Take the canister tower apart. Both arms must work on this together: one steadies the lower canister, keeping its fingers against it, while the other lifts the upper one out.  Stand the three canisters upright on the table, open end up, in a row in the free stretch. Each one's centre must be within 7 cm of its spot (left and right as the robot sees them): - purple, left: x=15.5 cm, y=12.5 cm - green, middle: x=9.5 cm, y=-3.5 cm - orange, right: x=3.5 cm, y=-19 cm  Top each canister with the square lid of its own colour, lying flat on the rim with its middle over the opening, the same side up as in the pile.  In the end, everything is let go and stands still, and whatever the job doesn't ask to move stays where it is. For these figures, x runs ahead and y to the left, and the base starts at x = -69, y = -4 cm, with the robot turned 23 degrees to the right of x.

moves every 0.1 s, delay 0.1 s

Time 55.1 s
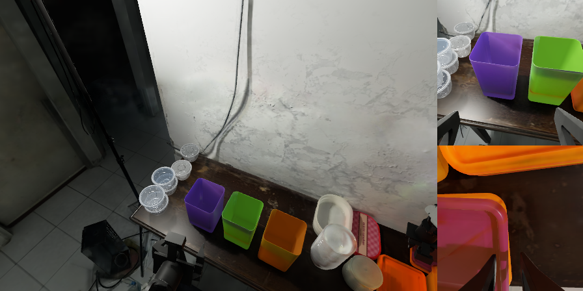C544 R689717331514599491421516560023e650595258 L478654315526544586596501471088e366591240 E500544

R499506496
R500506496
R500500500
hold
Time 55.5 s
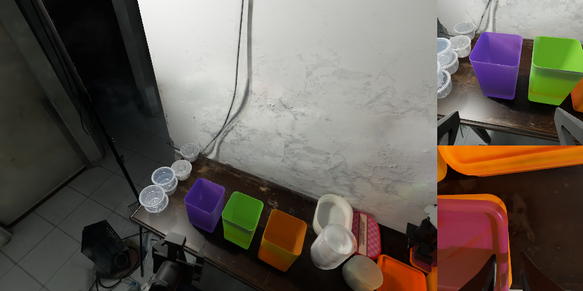C544 R690718331513599490421516560023e649596259 L478654315526544586596501471088e366591240 E500544

hold
hold
R500499499500500500488
R500498499500500500488
R499498500501500501482
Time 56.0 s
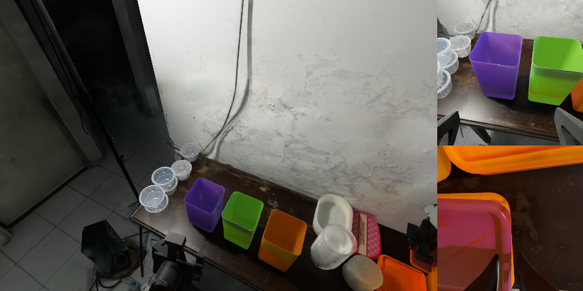C544 R690718331514598489421518559015e649596259 L478654315526544586596501471088e366591240 E500544

R497498500501500502489
R498498500500501501494
R499499499500501501494
R499499500500500501494
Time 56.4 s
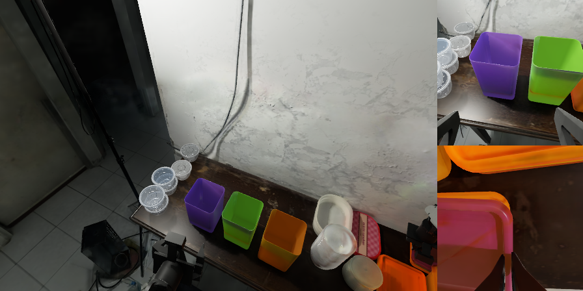C544 R690718331514599490421517559006e649596258 L478654315526544586596501471088e366591240 E500544

R498499500
R498499500
hold
hold
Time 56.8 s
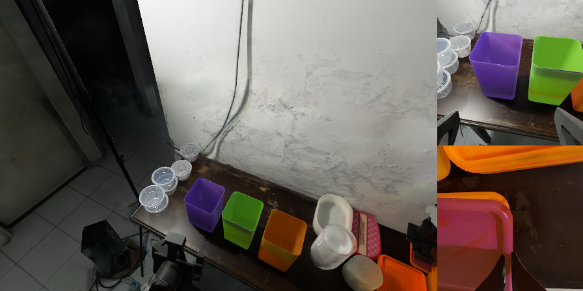C544 R690718331513599490421516560006e650596258 L478654315526544586596501471088e366591240 E500544

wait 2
R497494501
R494489502
R487487502501497501494
R485487500502495502494
R484487499502493502494
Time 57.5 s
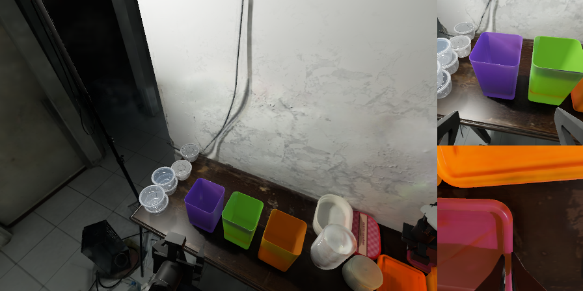C544 R684717331512599491419515556006e652594257 L478654315526544586596501471088e366591240 E500544

R483488499501493501494
R472490508501494501494
R462493515501495500494
R454493522501497500494
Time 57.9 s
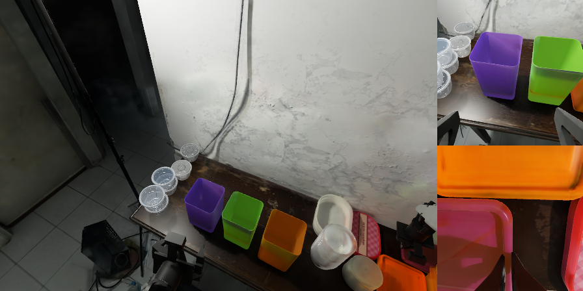C544 R676713332512599493414514549006e655590254 L478654315526544586596501471088e366591240 E500544

R447493525500497501494
R451470521
R459448516
R471430511
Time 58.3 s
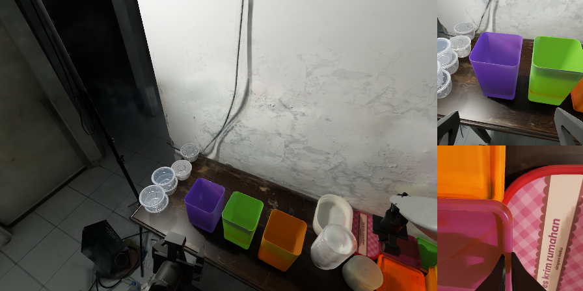C544 R654709338511599491411514544006e654589256 L478654315526544586596501471088e366591239 E500544

R486423508503501499495
R483425504
R476428504
R463437507
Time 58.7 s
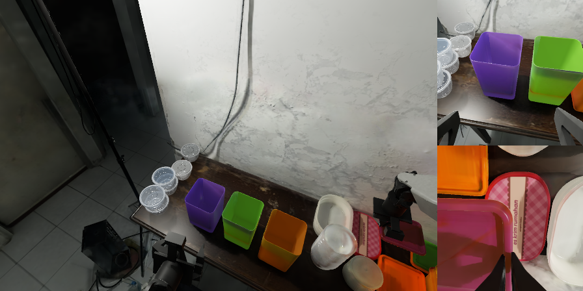C544 R644682340512599492412514545006e661578252 L478654315526544586596501471088e366591240 E500544

R452444511e501492503
R440460513e493503514
R432476512
R425496508
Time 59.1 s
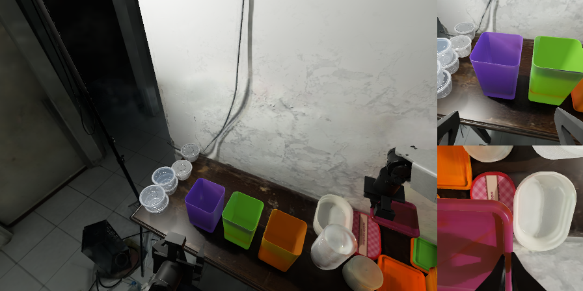C544 R625661346512599495413513547006e661575254 L478654315526544586596501471088e366591240 E500544

R422500510
R423499514
R424497515
R424497515
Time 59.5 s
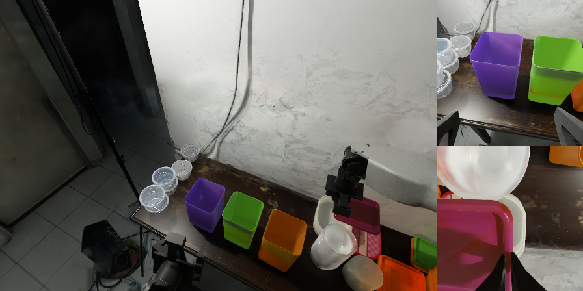C544 R596662348512599494412513546006e651582267 L478654315526544586596501471089e366591240 E500544

R424498514
R424499514
R424498514
R423498514
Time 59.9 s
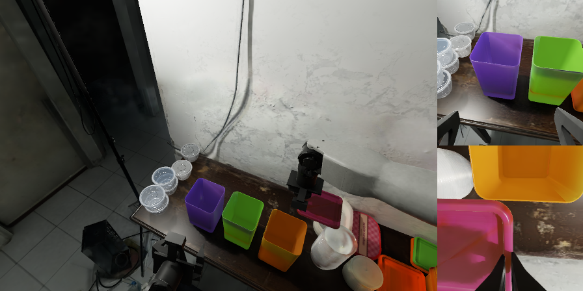C544 R568663353511599494412513546006e637589281 L478654315526544586596501471089e366591240 E500544

R422498515
R419498515e440505538
R416498514e435501538
R413496515e430498537
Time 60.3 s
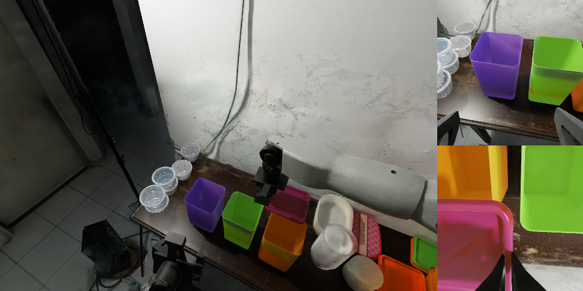C544 R542664358511599494412513546006e618593293 L478654315526544586596501471089e366591240 E500544

R410494517e424497535
R406495518e417496532
R402496517e410495529
R397497517e401493525
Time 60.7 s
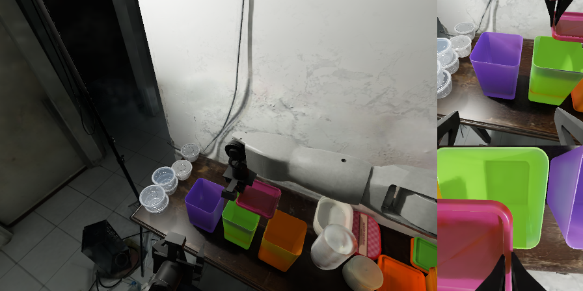C544 R517664362511599494412512546006e598593303 L478654315526544586596501471089e366591240 E500544

R391497517e392491520
R386496518e382490514
R382496518e372488506
R394506515e378492498
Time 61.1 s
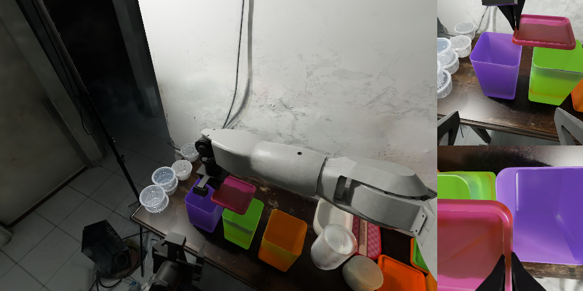C544 R496665367511599494412513546006e577592308 L478654315526544586596501471089e366591240 E500544

R405516512e383496490
R424522508e402500487
R443526504e421504485
R460519501e443503487
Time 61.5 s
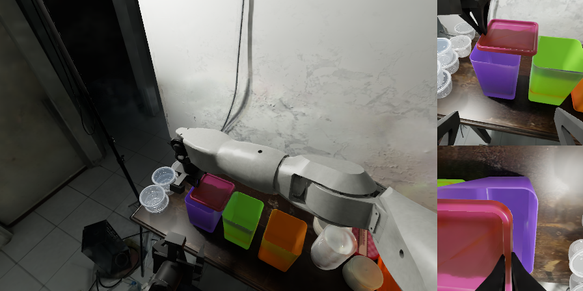C544 R477668371511599494412512546006e555592308 L478654315526544586596501471089e366591240 E500544

R476513497e465503490
R491506496
R502500500
R508499505
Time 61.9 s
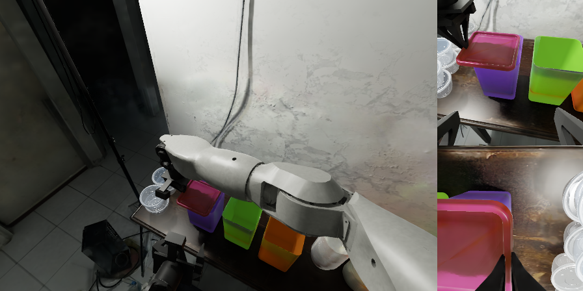C544 R466673369510599494411512544006e542593305 L478654315526544586596501471089e366591240 E500544

R507498505
R505497504
R504497503
R502498502
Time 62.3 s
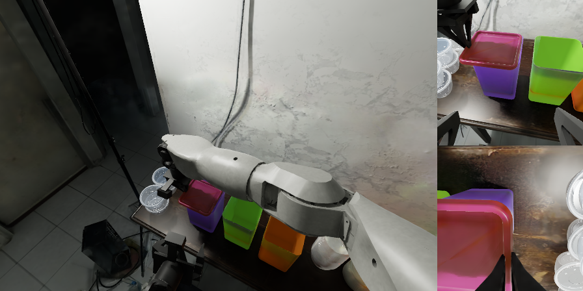C544 R468673369511599494412512545006e543593305 L478654315526544586596501471089e366591240 E500544

R501498501
hold
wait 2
R504500503
R508502507
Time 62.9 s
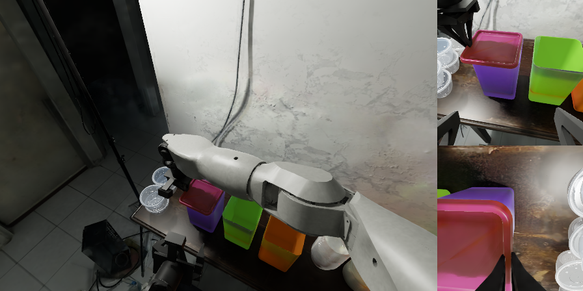C544 R469673370511599494412513545006e543593305 L478653315526544586596501471089e366591240 E500544

R508503507
R506503505
R501502501500500500514
R499500499500499500508
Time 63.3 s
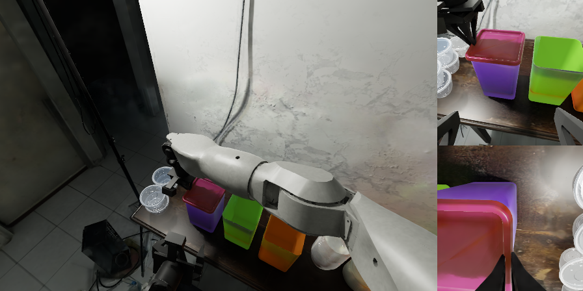C544 R471674372511599494412513546006e543593305 L478653315526544586596501471089e366591240 E500544

R498500499500499500506
hold
R498500498
R499499498
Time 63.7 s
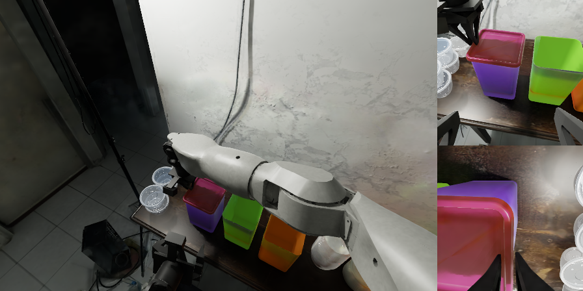C544 R472674373511599494412513545014e544593305 L478653315526544586596501471089e366591240 E500544

R500490499500500500507
R501480500500500500507
R519471499500500500508
R537467500
R563474498500503500500
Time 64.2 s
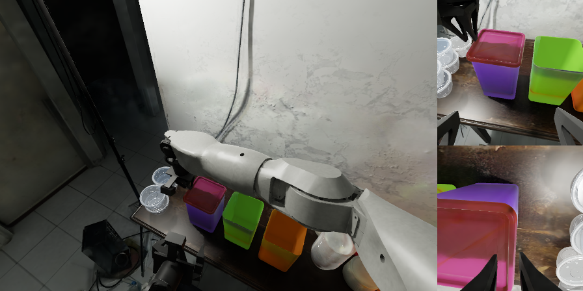C544 R472668370511599494411513543022e549592307 L478653315526544586596501471089e366591240 E500544

R581482496500504499500e590492507
R591490491499504499500e596492501
R598492488499503500500e601491495
R606495485499504499500e605490488
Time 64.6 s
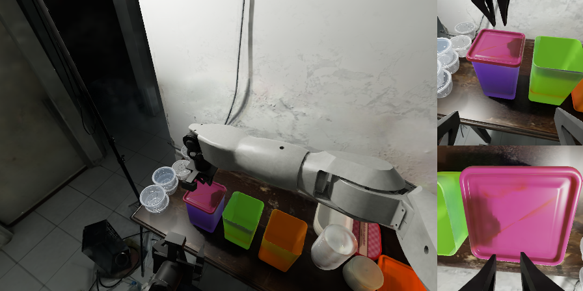C544 R492663369511599494412513546023e572590309 L478654315526544586596501471089e366591240 E500544

R615496484499504499500e608488481
R622495483499505499500e611486474
R628496481499505499500e612485467
R633497479499505499500e612483460
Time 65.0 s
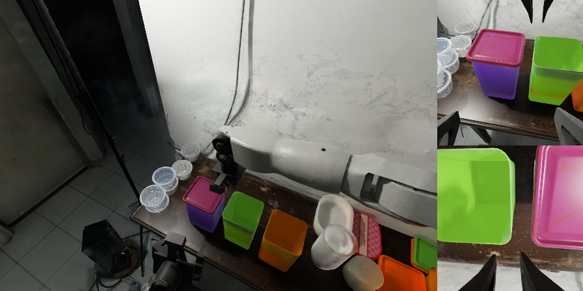C544 R515662366512599493413514547023e594589306 L478653315526544586596501471089e366591240 E500544

R637497478499505499500e611482453
R642496476499505499500e609481446
R645496475499505499500e607480440
R648497474499505499500e603479435
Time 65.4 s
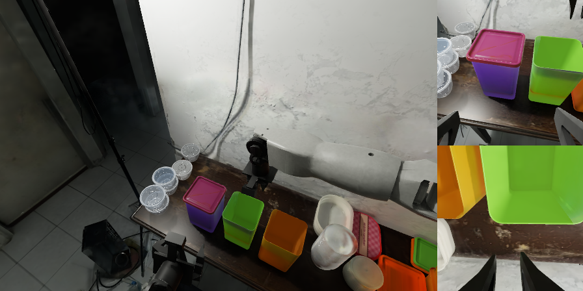C544 R540662363512599493414514550023e615586299 L478653315526544586596501471089e366591240 E500544

R651497473499506499500e599478430
R654497472499506499500e594477426
R655498471499506499500e588476423
R656497471499506499500e582475422
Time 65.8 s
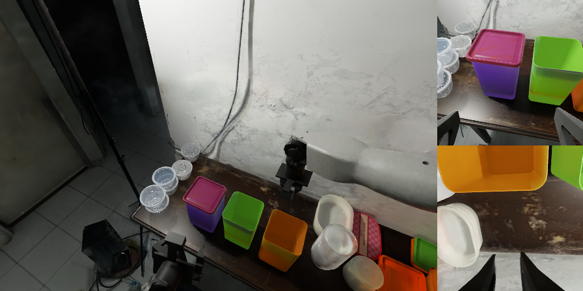C544 R568662359513599492416515552023e633582287 L478653315526544586596501471089e366591240 E500544

R655496471500506499500e574475422
R655496470499506498500e567475423
R652497470499506498500e559476425
R648503469499506498500e550479430
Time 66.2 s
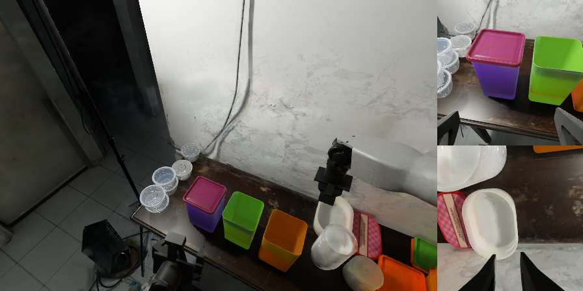C544 R599662355513599491418515554023e649578272 L478653315526544586596501471089e366591240 E500544

R641509469499505498500e541482437
R632519469499505498500e531487447
R617528470498505498500e521493458
R592536472498504498500
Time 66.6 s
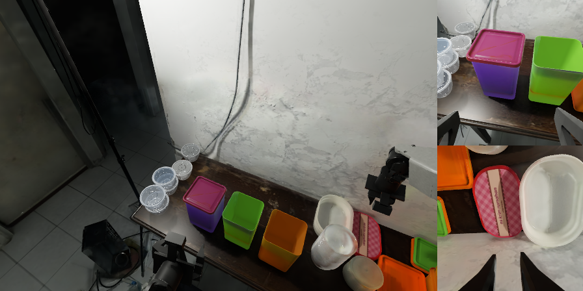C544 R641666347513599492420515558023e660574256 L478653315526544586596501471089e366591240 E500544

R564542478
R548548482
R551550481
R548551481
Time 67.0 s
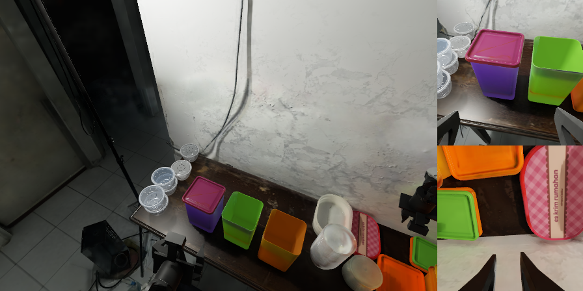C544 R669683340513599491421515559023e662577250 L478653315526544586596501471089e366591240 E500544

R543550482
R532548486
R523546489
R514535493
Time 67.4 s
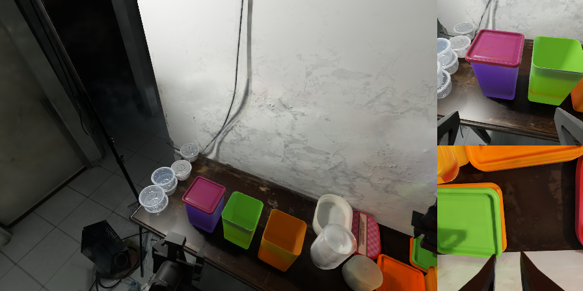C544 R686702334514599491421516560023e658585252 L478653315526544586596501471089e366591240 E500544

R507526495
R502512498
R501503499
R498499500
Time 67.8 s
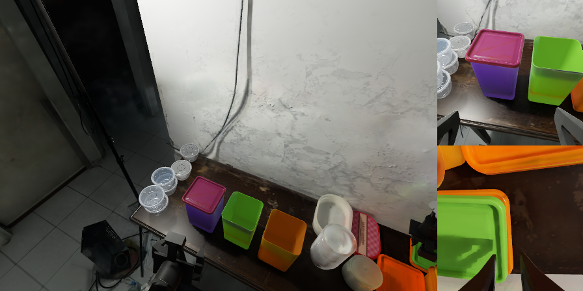C544 R689712332513599490421517559023e653591256 L478653315526544586596501471089e366591240 E500544

hold
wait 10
R502501499
R503504498
R502504499
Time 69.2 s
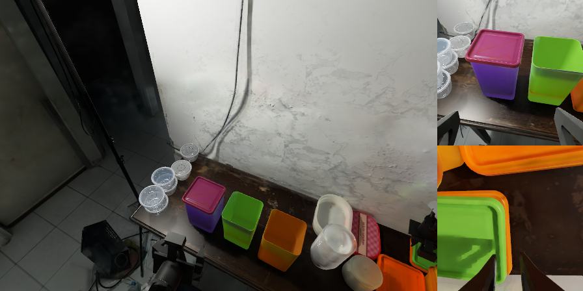C544 R689712332513599490421517559023e653591256 L478653315526544586596501471089e366591240 E500544

R502504498
R500507498500500500500
R498506498
R499506498
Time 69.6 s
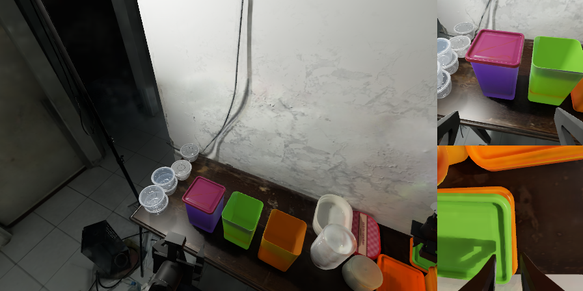C544 R691713331513599490422516560023e653592256 L478653315526544586596501471089e366591240 E500544

R501507498
R500506498
R498507498
R499507499
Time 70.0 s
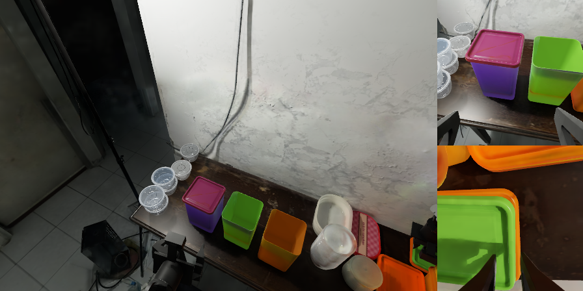C544 R692715330514599490422517560023e652594257 L478653315526544586596501471089e366591240 E500544

R498507500
R498506499
R498507499
R499507499
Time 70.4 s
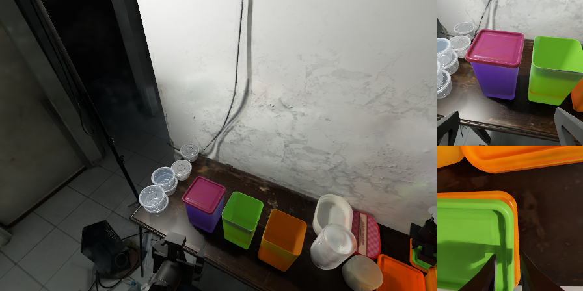C544 R692717330514599491422516560023e650595258 L478653315526544586596501471089e366591240 E500544

R499506498
R497506498
R498506499
R499506499
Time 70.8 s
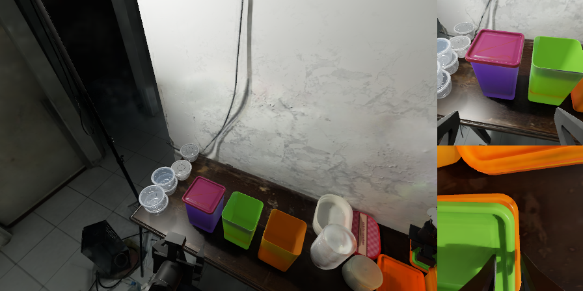C544 R692719330514599491422517560023e649597259 L478653315526544586596501471089e366591240 E500544

R498507499
R497507499
R498506499
R500500500
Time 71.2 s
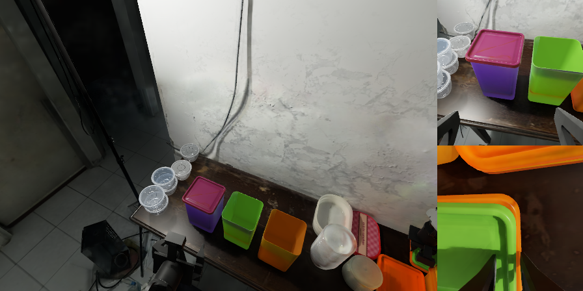C544 R693720330513599490422516560023e647598260 L478653315526544586596501471089e366591240 E500544

R500500500500500500500
hold
hold
R499500499500500500488
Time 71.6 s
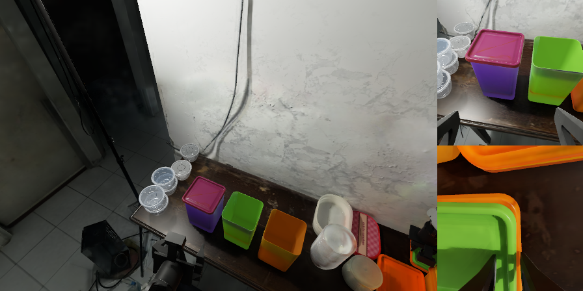C544 R693720330513599490422516560023e647598260 L478653315526544586596501471089e366591240 E500544

R499500499500500500488
R499500500500500500481
R498500499500500500487
R498501498500500500494
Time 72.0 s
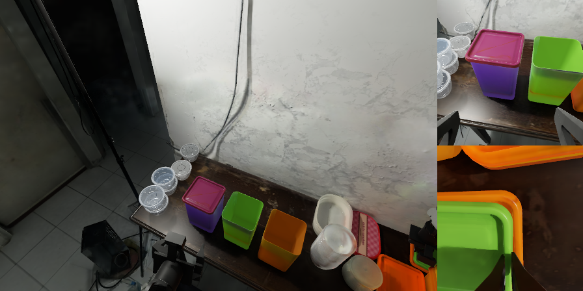C544 R693720330513599490422516560006e647598260 L478653315526544586596501471089e366591240 E500544

R499500498500500500495
R499500498499500501495
hold
R498500499
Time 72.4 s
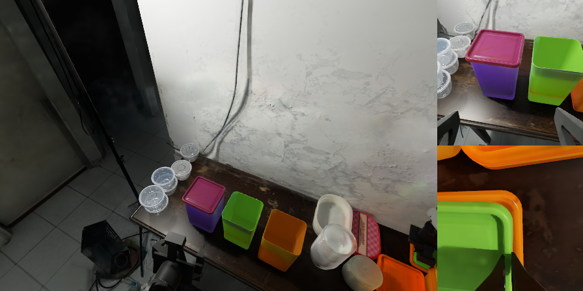C544 R693720330513599490422516561006e647598260 L478653315526544586596501471089e366591240 E500544

hold
hold
hold
hold
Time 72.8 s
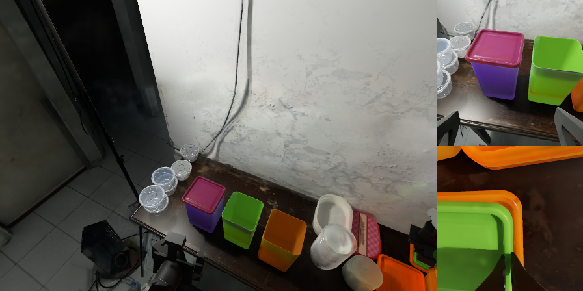C544 R693720330513599490422516561006e647598260 L478653315526544586596501471089e366591240 E500544

R496495500
R493489502
R486487504501497502495
R484485507503494503495
R482484509503493502495
